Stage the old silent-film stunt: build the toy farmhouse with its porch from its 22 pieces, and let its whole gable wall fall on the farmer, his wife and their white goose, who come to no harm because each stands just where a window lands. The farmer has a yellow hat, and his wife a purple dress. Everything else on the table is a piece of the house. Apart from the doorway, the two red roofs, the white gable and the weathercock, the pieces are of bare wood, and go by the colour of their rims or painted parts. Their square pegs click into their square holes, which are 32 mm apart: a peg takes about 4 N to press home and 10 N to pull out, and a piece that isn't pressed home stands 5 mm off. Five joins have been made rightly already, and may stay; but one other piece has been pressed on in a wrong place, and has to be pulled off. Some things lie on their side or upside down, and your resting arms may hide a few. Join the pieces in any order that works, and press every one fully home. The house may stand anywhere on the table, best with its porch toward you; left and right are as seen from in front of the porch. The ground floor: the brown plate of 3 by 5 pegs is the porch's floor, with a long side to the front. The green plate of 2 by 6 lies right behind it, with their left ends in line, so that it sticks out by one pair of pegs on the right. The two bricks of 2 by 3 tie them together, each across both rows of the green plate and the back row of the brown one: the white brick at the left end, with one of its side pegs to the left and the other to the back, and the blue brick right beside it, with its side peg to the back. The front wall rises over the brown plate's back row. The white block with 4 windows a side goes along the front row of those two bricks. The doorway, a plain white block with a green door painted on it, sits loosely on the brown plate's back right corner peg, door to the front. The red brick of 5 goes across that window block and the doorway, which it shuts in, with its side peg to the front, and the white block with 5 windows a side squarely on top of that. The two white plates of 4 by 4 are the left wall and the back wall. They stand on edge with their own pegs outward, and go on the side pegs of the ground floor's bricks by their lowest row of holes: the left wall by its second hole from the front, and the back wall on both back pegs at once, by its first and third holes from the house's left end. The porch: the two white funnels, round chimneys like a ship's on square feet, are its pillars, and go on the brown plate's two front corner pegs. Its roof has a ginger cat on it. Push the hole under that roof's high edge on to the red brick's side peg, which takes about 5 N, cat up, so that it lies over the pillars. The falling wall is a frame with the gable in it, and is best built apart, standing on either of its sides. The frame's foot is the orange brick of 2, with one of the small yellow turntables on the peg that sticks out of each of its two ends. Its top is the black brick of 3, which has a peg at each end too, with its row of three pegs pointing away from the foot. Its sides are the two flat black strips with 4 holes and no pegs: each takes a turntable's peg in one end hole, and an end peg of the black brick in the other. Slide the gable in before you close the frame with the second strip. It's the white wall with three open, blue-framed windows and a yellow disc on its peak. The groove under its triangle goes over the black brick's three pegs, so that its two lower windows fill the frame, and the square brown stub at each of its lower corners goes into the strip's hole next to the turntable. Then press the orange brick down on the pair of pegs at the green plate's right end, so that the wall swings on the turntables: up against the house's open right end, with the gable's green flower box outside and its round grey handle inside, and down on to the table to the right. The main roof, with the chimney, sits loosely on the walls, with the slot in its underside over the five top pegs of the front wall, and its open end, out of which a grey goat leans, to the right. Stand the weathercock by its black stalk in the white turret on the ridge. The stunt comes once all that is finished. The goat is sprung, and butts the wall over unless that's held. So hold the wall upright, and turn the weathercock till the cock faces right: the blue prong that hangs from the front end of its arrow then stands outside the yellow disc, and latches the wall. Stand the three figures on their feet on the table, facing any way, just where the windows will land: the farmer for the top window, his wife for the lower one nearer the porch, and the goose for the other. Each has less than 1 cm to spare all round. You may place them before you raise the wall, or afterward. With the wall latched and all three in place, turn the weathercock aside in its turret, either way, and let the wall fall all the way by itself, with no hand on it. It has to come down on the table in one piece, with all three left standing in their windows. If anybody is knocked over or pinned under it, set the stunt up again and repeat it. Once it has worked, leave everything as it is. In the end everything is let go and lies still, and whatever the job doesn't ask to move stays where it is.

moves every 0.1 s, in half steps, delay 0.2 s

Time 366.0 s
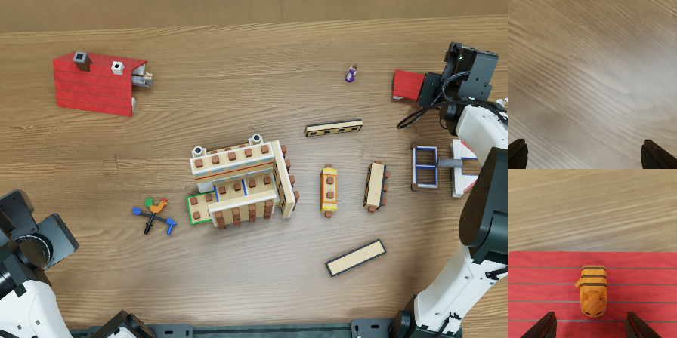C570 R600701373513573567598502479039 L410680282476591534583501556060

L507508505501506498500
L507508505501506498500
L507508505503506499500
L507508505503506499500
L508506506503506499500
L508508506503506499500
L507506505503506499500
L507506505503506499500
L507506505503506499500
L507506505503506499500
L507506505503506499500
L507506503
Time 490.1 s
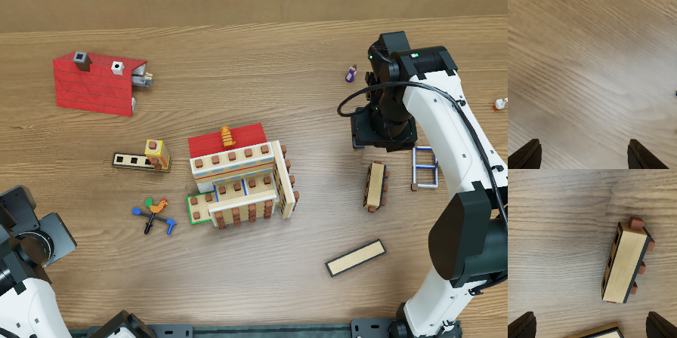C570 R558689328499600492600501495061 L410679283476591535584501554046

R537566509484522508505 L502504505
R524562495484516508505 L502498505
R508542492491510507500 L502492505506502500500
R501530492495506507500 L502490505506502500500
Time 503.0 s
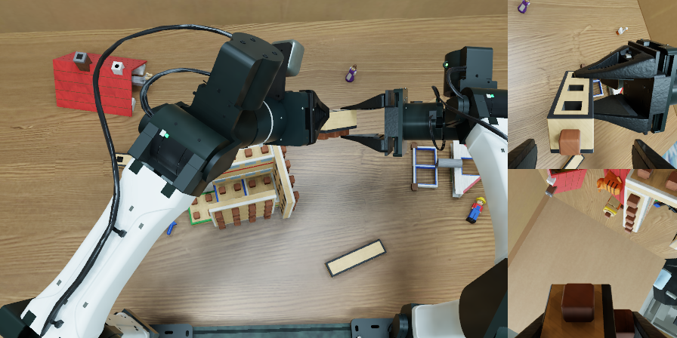C570 R535654325410540518504549413043 L519632319566563541575441470050

R501492503 L521540511494496504500
R501492503 L526552515492496503500
R499492502 L530550517494496504500
R499492502 L526546515494496504500
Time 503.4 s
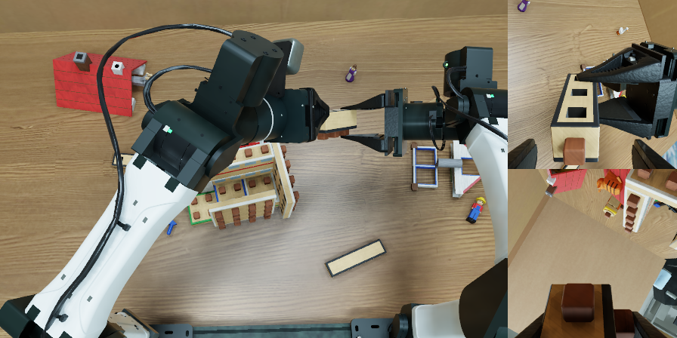C570 R535654325410540518504549413043 L520634321566563541575440471050

R501492503 L524544514493496506500
R501492503 L522540514496496505500
R501492503 L522536514497496503500
R501492503 L520536510496496505500
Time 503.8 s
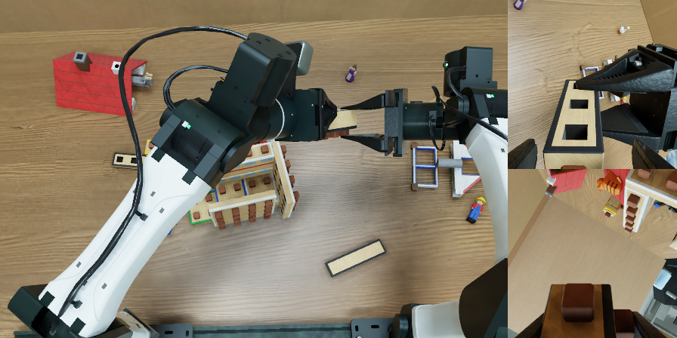C570 R535654325410540518504549413043 L524638323567563540574440471050

R501492503 L514534508494496504500
R499492502 L514534508496496505500
R499492502 L516532509496496505500
R499492502 L515532506496496505500
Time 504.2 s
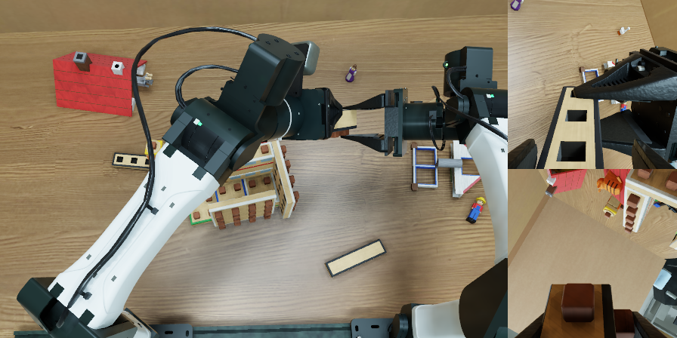C570 R535654325410540518504549413043 L526640324567563540574440471050

R501492503 L508528508497498503500
R501492503 L501522507497500503500
R499494502 L500522504
L503520503
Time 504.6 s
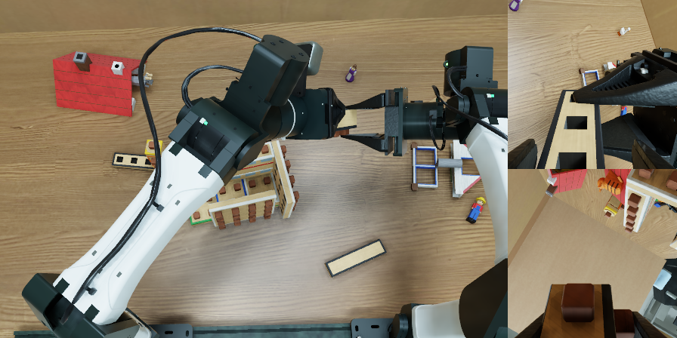C570 R535653326410540518504549413043 L527641325567563540574440471050

R500496500 L504520502
R502496501 L504520502
R502496501 L504520502
R500496500 L504520502
R500496500 L504520502
L504518502
R500496500 L502514501
R500496500 L500510500
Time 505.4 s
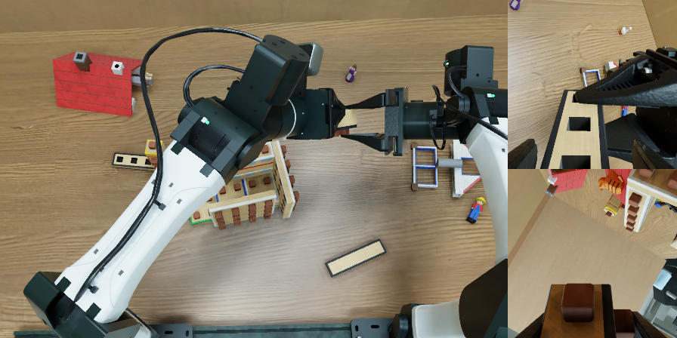C570 R535653326410540518504549413043 L528642325566564540575440471050

L501506498
L501506498
R500496500 L501506498
R500496500 L500506500
L500504500
R500496500
L500504500
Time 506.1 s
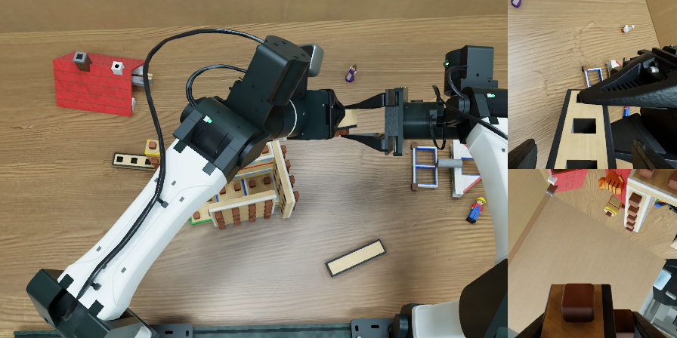C570 R535653326410540518505550413043 L528643325566564539575440471050

L500504500
L501504498
hold
L501504498
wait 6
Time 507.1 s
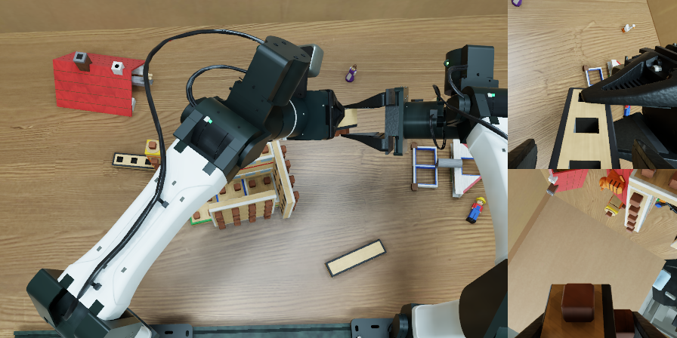C570 R535653326410540518505550414043 L528643325566564539575441471050

L499500502500500500460
L499500502500500500460
L500500500500500500469
L500500500500500500470
L500500500500500500470
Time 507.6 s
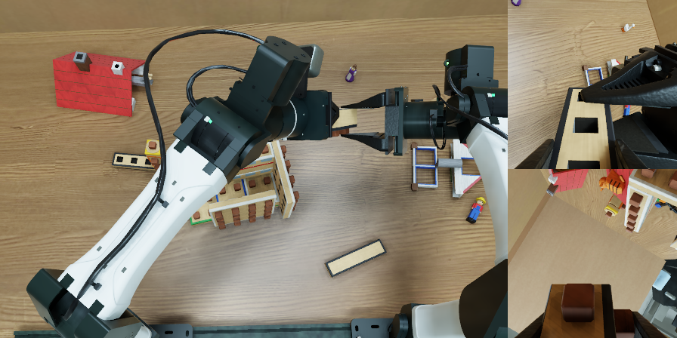C570 R535653326410540518505550414043 L528643325566564539575440471031

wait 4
R500498500502500501524
R500498500502500501524
R500500500500500500520
hold
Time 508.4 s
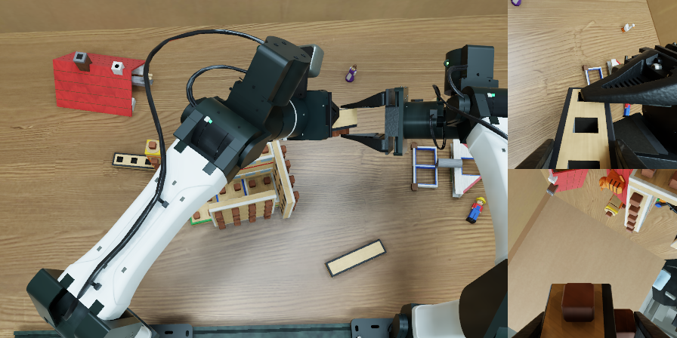C570 R535653326410539518505550414055 L528643325566564539575441471031

hold
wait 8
R514490504506502496500 L498486506504498500490
R525476508509504495500 L494472508506494500490
R539466505512502498500 L494472508506494500490
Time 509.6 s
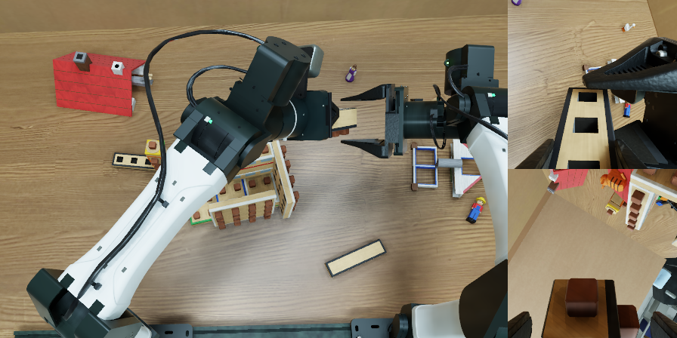C570 R535652326410539518505550414066 L528644325566565539575441471031

R546464500510500502500 L496472509507496499490
R555484493511496494500 L501488503503500497490
R562500491516494483500 L505504498499502497490
R559506477529490467500 L505504498
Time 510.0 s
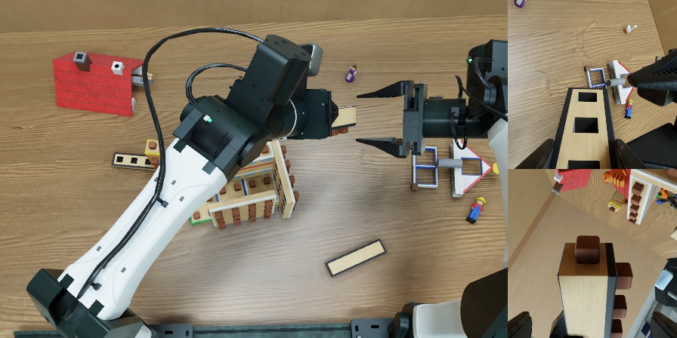C570 R541646323411541520504550414066 L527643325565565539576441472031

R553504461541486450500 L503504497
R550524447541482437500 L492490510506500502490
R551540439540480426500 L481480520512500507490
R559554436533480421500 L460490533518504518490
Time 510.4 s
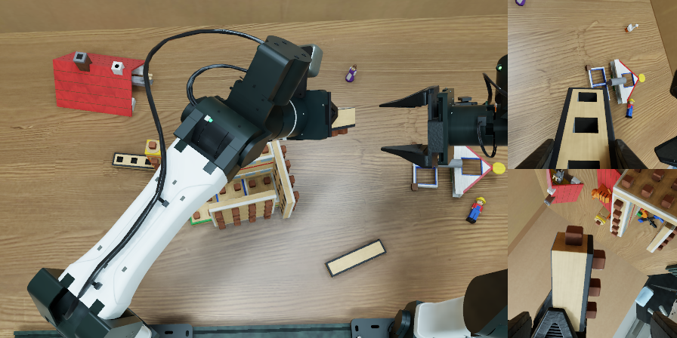C570 R549645318417552522515558420066 L527644325565565539576441472031

R569566440526482418500 L441498547526508526490
R576576447523482414500 L416512560531514539490
R581582447521482413500 L401522567534520549490
R589596448516484411500 L389524568533528555490
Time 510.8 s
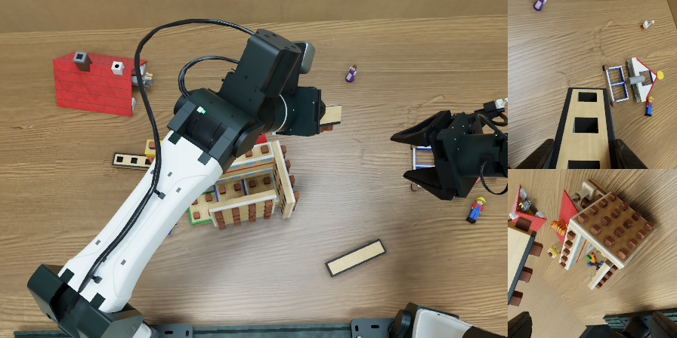C570 R555648308436571527542563435066 L523645328561569540579448468031

R597604450514486410500 L384524564534534560490
R603610450507488410500 L383522557529540560490
R606610449504490408500 L379522551527544561490
R600598453500492418500 L376520543521548559490
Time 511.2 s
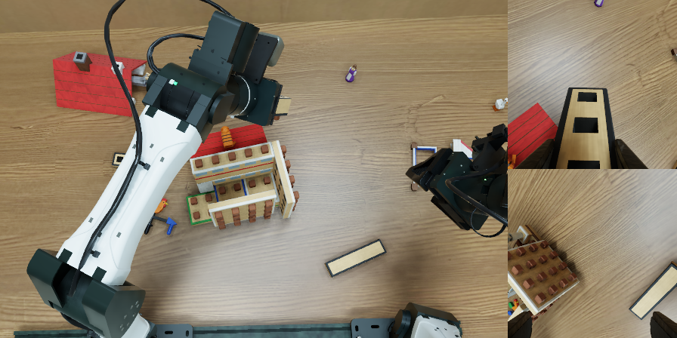C570 R568661299473588539574545450066 L502654338543581540586478454031

R592584456496496427500 L372522537517552559490
R572564467493498443500 L371520528513556557490
R556550474490500457500 L370520521509558556490
R537542485487502475500 L369518512502562553490
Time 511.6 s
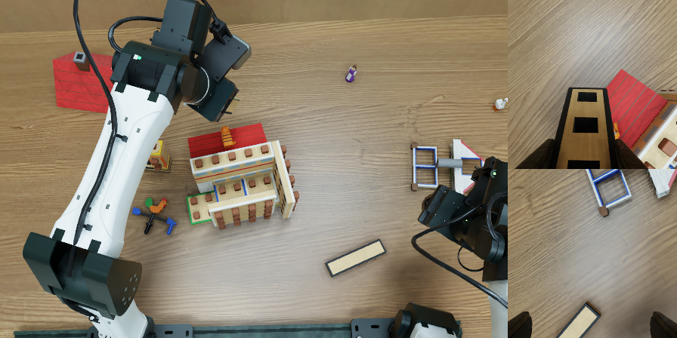C570 R581673293506589545588516456066 L482661343526590536576503435031

R525542493483506489500 L368518505498564551490
R515534495484506496500 L368518499493568547490
R510528496488504497500 L368518490489570543490
R508524497490504498500 L369516482485572537490
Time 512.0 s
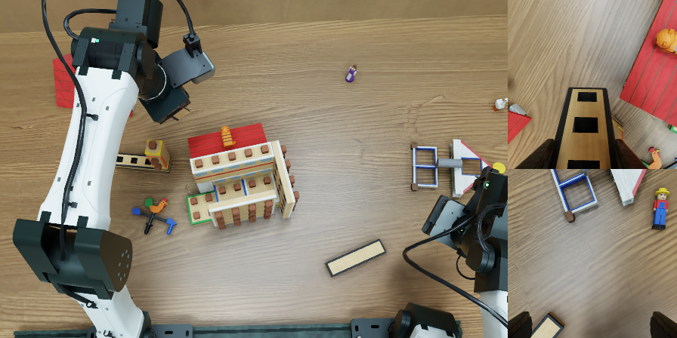C570 R585677291517589543589504455066 L460667343512596525553515416031

R508524497492504499500 L369516476482574534490
R506522496492504499500 L386536472480568526490
R506522496492504499500 L402558470479564519490
R506522496492504499500 L431564469483550515490
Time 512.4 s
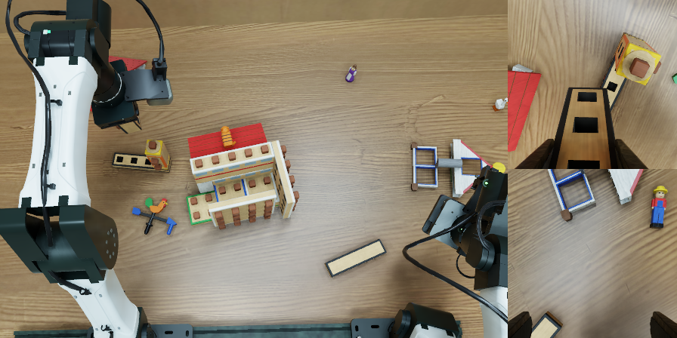C570 R586677291518589542589503455066 L439672339502599511521510403031

R506522496492504499500 L449562477493540512490
R506522496492504499500 L471562486499526508490
R505518498494502498500 L483560489501514507490
R505516498 L494538493504506502490
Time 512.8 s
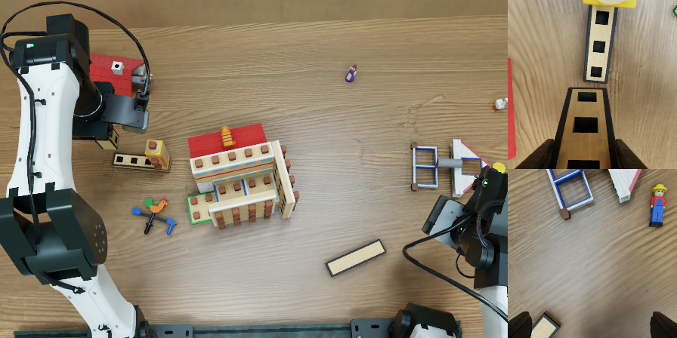C570 R586678291518590541589503455066 L428685335497600502497502400031

R503516497 L502518494506502496490
R503514497 L503516497504500495490
R503514499 L502524496498500495490
R503512499 L502514496
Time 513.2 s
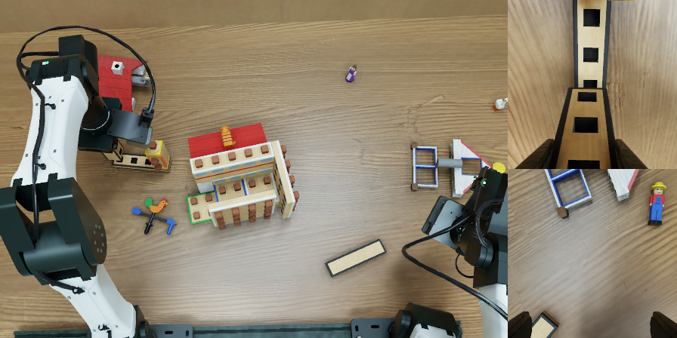C570 R586679291518590540589502455066 L427695334497600500492500400031

R503512499 L500508500
R503512499 L500508500
R503512499 L501508498
R503512499 L500506500
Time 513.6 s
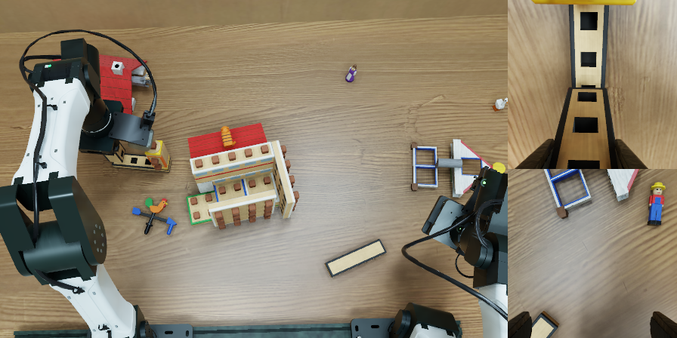C570 R586679291518590540589502454066 L428697334497600500491500400031

R503512499 L501506498
R503512499 L500506500
R503510499 L500506500
R501508498 L500506500
R500504500 L501506498
L500506500
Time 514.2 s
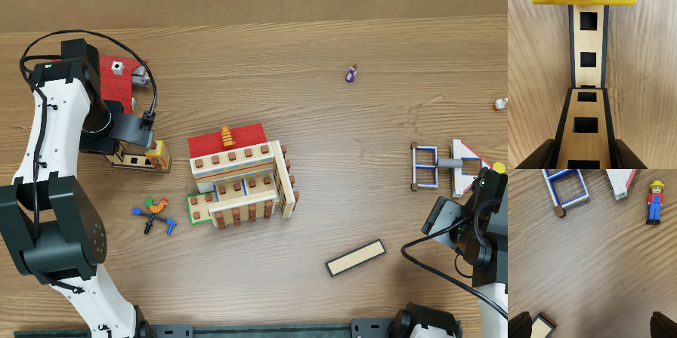C570 R587680291519590539589501454066 L428697334497600500491500400031

L501506498
L500504500
L501504498
hold
L500504500
hold
L500504500
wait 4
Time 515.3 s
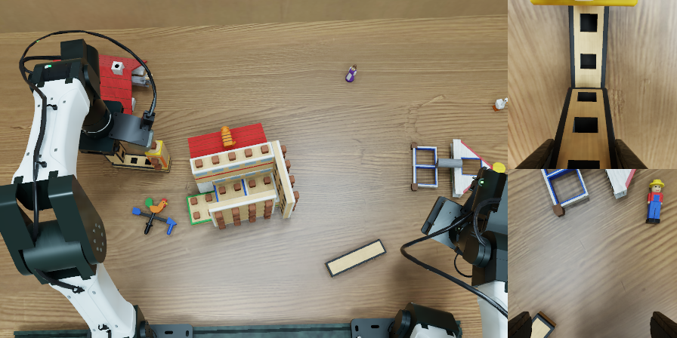C570 R587680291519590539589501454066 L428697334498600500491500400031

hold
hold
L499502497
L499504497
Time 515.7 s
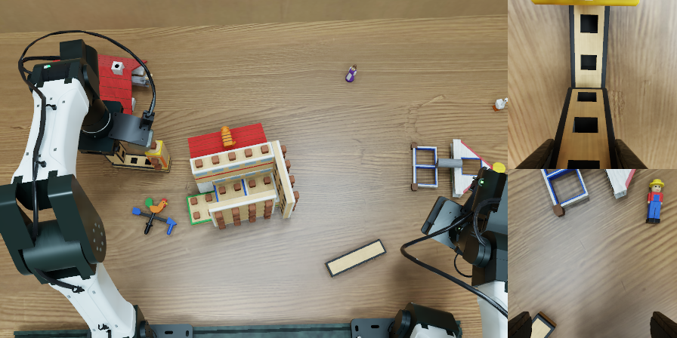C570 R587680291519590539589501454066 L428698334499600500492500400031

L500506496
L501506498
L501506498
L501506498
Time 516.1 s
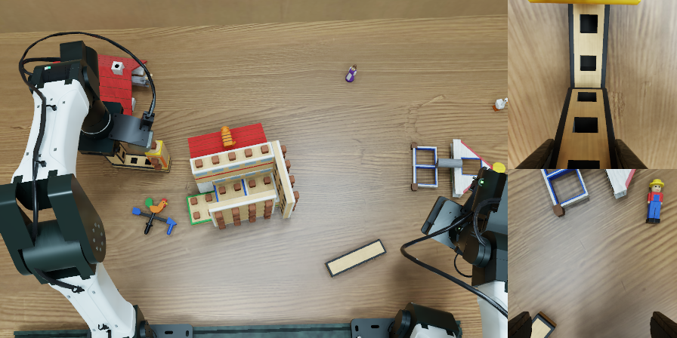C570 R587680291519590539589501454066 L427698333499600500492500400031

L501506498
hold
hold
hold
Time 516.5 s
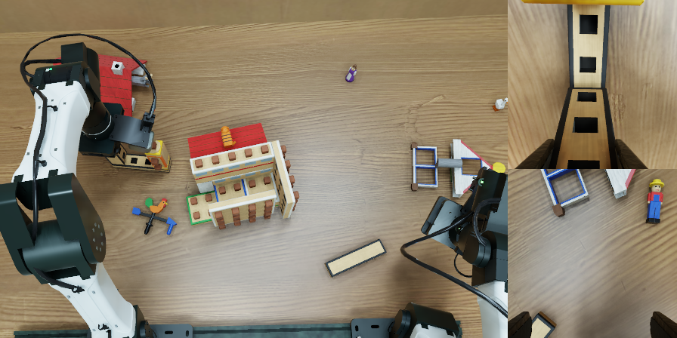C570 R587680291519590539589501454066 L427699333499600500492500400031

L502502496
L502504496
L502506494
L502504496
L500500500
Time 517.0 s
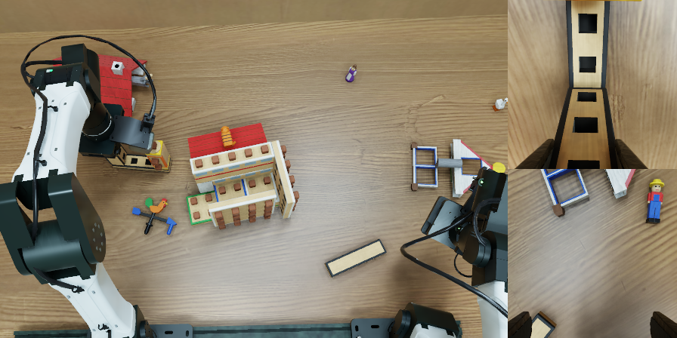C570 R587680291519590539589501454066 L427700333499600500492500400031

L499498502
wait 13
L500498504
L500498504
hold
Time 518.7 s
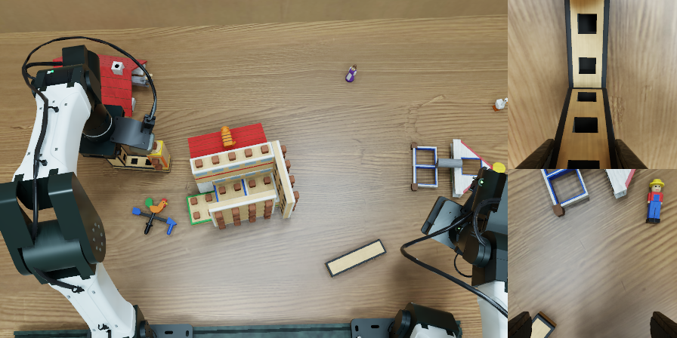C570 R587680291519590539589501454066 L427701333499600500492500400031

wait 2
L502508496498500499490
L503518493494500498490
L503524488493500497490
L504528486493500497490
L505530483491500496490
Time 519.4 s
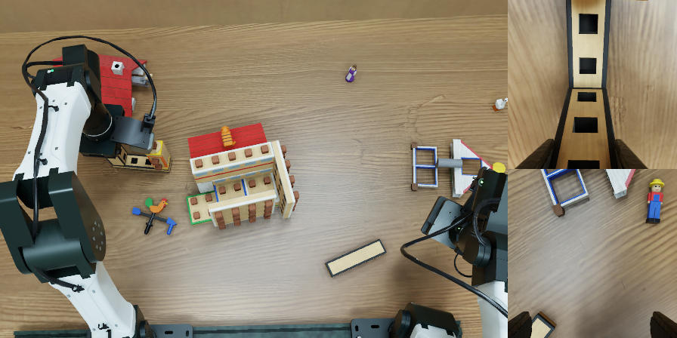C570 R587680291519590539589501454066 L427701333499600500492499400031

L507534479489500495490
L507538477487500495490
L508542475485500494490
L508538475487500495490
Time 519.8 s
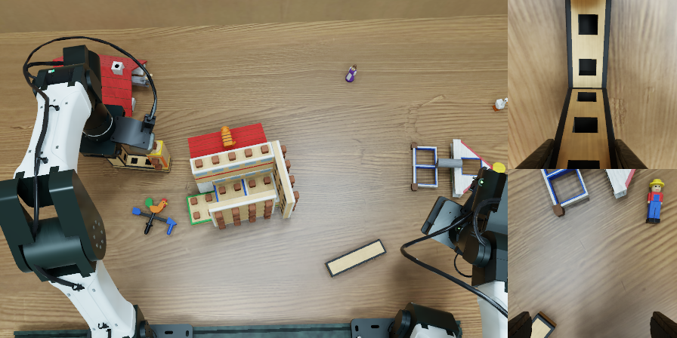C570 R587680291519590539589501454066 L427702333499600499492499400031

L508538475487500495490
L508538475487500495490
L508538475487500495490
L508538475487500495490
L508538475487500495490
L508538475487500495490
L508538475487500495490
L509544473484500496490
L511550470483500495490
L511554468482500492490
L512560466479500493490
L513564464477500493490
L513564464477500493490
L513564464477500493490
L513564464477500493490
L513564464477500493490
L513564464477500493490
L513564464477500493490
L513564464477500493490
L513564464477500493490
L513564464477500493490
L509548473483500493490
L508530482489500495490
L505516489494500498490
L502504496498500499490
L502504496498500499516
L502504496498500499516
L502504496498500499514
hold
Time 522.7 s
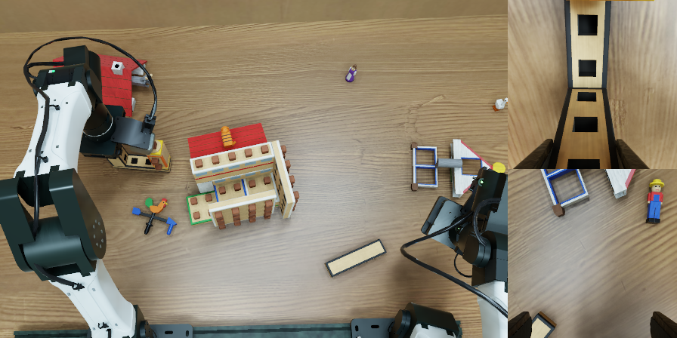C570 R587680291519590539589501454066 L427702333499600499492498400038

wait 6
R507486505501508503500 L500486506502500501500
R512470512505516504500 L496468514506500500500
R520466530503528508500 L491436516511498505500
R523464542504540512500 L486410512515494511500
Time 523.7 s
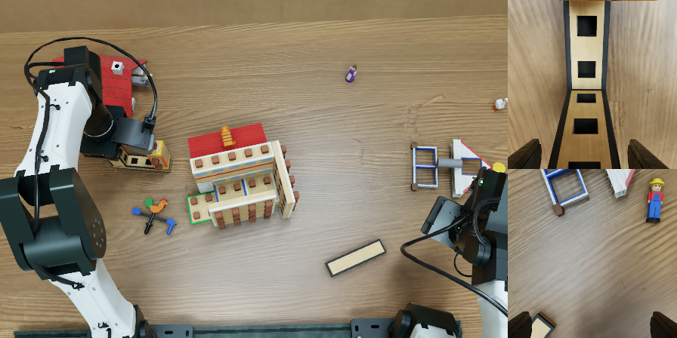C570 R587680291519591538588501453066 L428702334500600498492498400046

R533474557499556517492 L486406507515494511500
R537478567498568521492 L487404505515492511500
R544486577497580523492 L487404499517484505500
R547492580500586522500 L489408491519476501500
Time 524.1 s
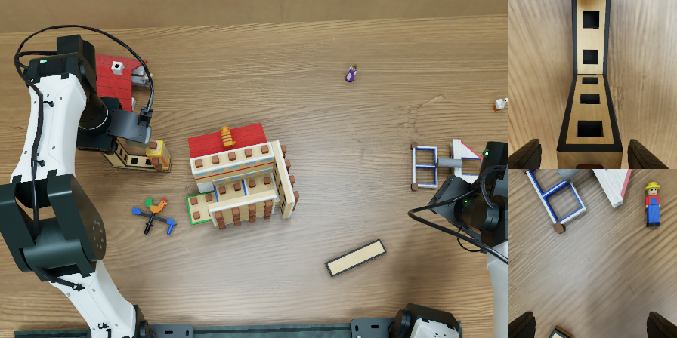C570 R589678299519593531579505439060 L427694334499600499492499400046

R550506584499590519493 L481416468516458498500
R550518582498590516495 L476420449514446497500
R553532581496592514493 L469418439517430496500
R554540579495592511495 L468420432519422497500
